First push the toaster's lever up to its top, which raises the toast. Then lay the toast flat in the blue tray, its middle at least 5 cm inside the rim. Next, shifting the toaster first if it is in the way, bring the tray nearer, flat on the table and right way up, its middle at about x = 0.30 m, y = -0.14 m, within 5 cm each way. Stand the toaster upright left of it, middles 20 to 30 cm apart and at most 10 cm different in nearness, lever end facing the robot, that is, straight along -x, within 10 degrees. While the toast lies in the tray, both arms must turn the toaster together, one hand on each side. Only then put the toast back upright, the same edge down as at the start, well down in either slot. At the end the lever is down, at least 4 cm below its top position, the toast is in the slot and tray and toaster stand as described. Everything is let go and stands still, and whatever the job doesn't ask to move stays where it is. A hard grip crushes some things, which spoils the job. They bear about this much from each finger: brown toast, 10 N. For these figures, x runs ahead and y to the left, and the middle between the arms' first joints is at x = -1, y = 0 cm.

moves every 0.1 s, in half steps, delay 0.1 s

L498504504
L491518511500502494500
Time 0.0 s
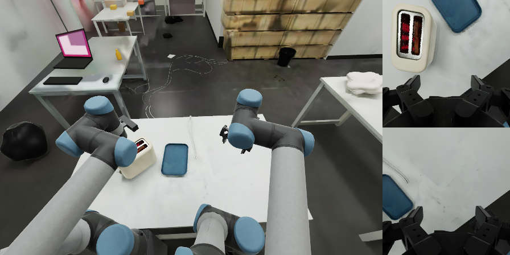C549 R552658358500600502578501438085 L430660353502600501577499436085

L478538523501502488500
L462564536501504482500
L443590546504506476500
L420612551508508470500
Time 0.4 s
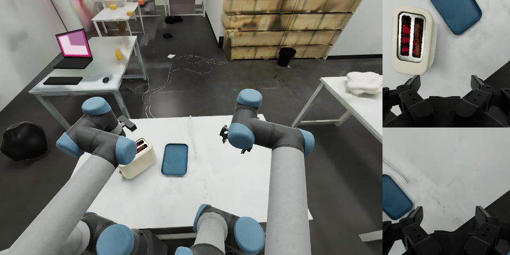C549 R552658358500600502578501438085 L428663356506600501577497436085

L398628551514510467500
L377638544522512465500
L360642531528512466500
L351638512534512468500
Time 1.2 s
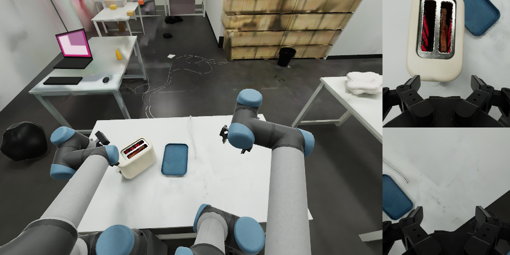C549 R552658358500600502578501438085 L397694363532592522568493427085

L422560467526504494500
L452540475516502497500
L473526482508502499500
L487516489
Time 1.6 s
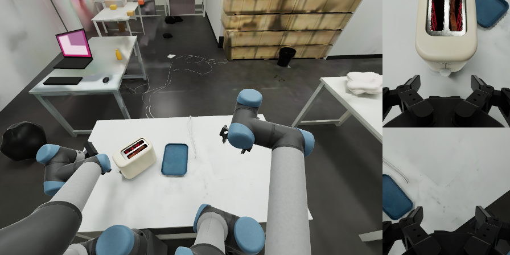C549 R552658358500600502578501438085 L388700360534589530567499426085

L495510492
L498508494
L500506494
L502506494
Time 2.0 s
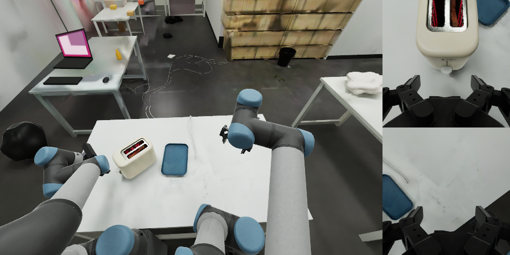C549 R552658358500600502578501438085 L387701360534589531567500425085

L502504496
L502504498
hold
hold
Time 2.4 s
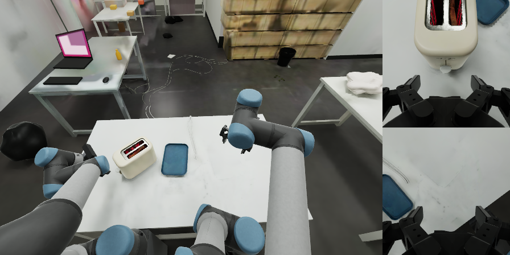C549 R552658358500600502578501438085 L387702359535589531567500425085

hold
hold
hold
L502510502502500500470
L504522504502500500470
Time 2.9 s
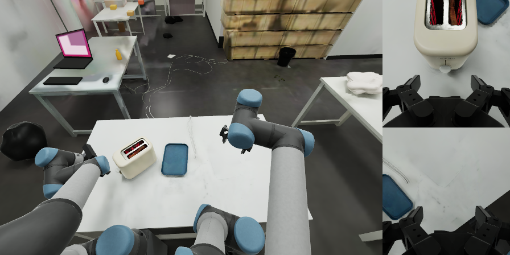C549 R552658358500600502578501438085 L387702359535589531567500425085

L506532506500500500470
L508540507
L509544509500500500481
L509546509
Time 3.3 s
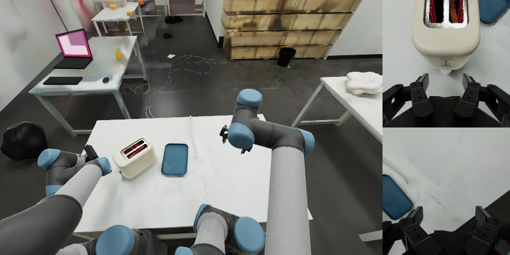C549 R552658358500600502578501438085 L388705360535588531567500425056

L509548509
L508548507
L506540506
L506540506
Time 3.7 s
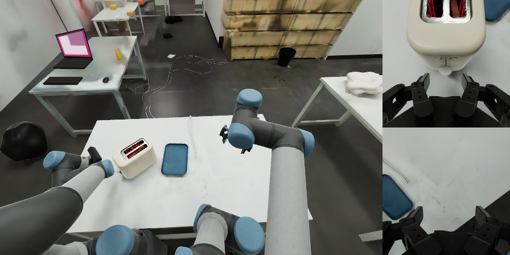C549 R552658358500600502578501438085 L389710361535588531567500425055

L508542507
L508544507
L508548507
L508548507
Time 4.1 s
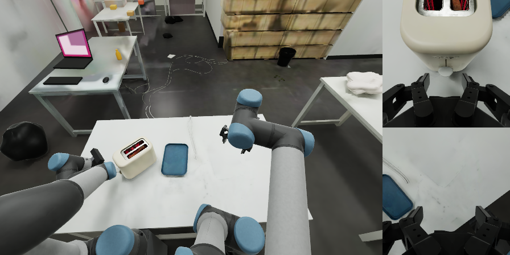C549 R552658358500600502578501438085 L390716362535588531567500425055

L508548507
L508548507
L508546507
L506534504
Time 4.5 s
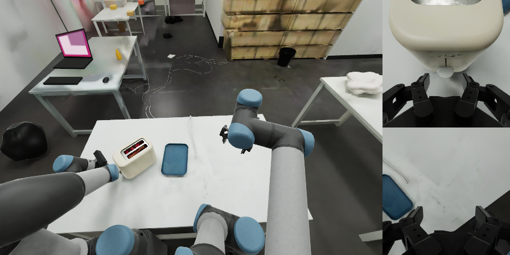C549 R552658358500600502578501438085 L391721363535588531567500425055

L504522502
L502512502500502500465
L500506500500502500465
L500504500500502500465
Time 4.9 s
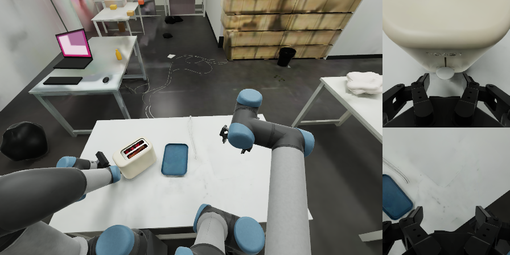C549 R552658358500600502578501438085 L391724363535588531567500425055

hold
L500500500500500500477
L500500500500500500490
L500500500500500500490
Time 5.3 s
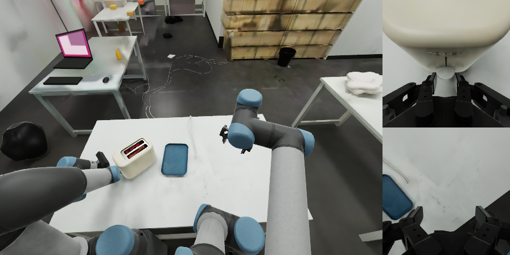C549 R552658358500600502578501438085 L392725363535588531566500425030

L500500500500500500490
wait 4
L500484500
L500468500
L500452500
L500440500
L500434500
L500430500
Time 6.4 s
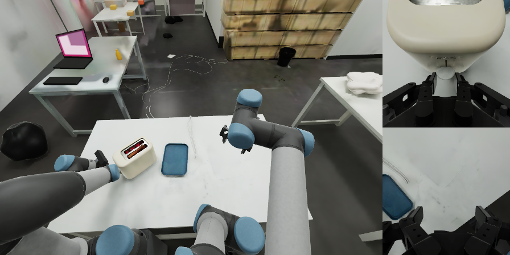C549 R552658358500600502578501438085 L392720363535588531566500425030

L500446502
L500462502
L500476502500500500519
L500486502500500500519
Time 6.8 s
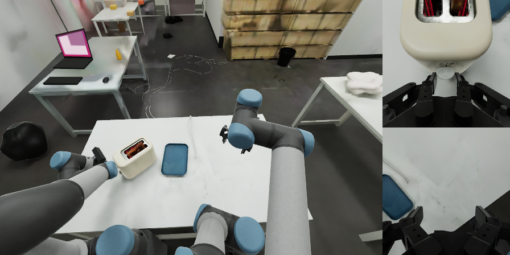C549 R552658358500600502578501438085 L392714363535588531566500425030

L500490502500500500519
L500492502500500500519
L487458491500500500513
L475424480
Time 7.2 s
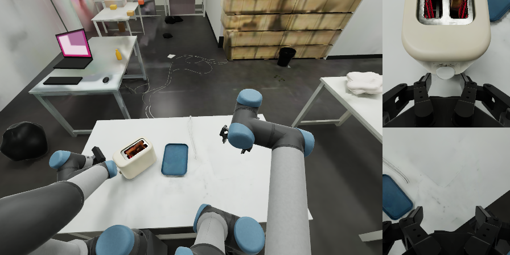C549 R552658358500600502578501438085 L391713363535588530566499425049

L475428480
L481442483
L489464489
L494480496
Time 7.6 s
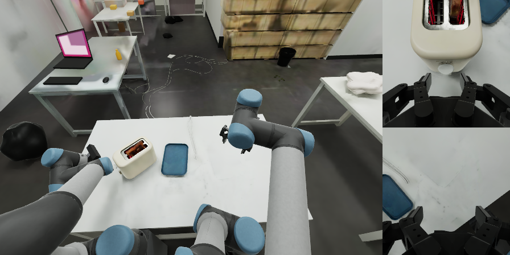C549 R552658358500600502578501438085 L389705361535588530566499425049

L496490498
L496494500
hold
hold
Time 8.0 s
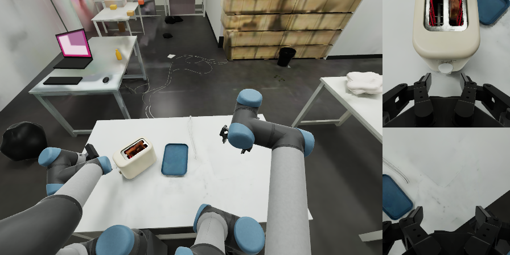C549 R552658358500600502578501438085 L389703360535588530566500425049

hold
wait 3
L500472500498498506495
L500442500493498514495
L529422520489496521495
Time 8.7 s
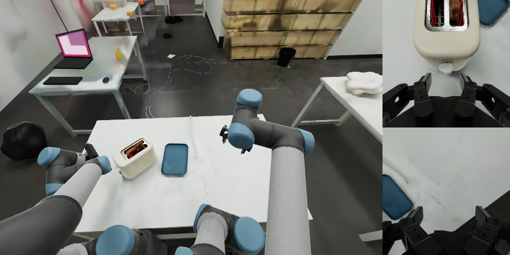C549 R552658358500600502578501438085 L388702360535589530566500425049

L557412540486496527490
L584408558484496531500
L602408569482496533500
L611408576482494535500
